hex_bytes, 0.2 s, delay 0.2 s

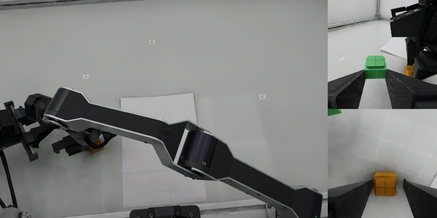R -181 686 189, 0 100 0, 91 0 42, 52. L -283 636 242, 78 35 51, 55 0 -84, 32. Camera 704, 0 92 39, 100 0 0

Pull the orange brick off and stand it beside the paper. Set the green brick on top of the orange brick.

73A9A16AB7E77E97F5316800800800800800800FFF
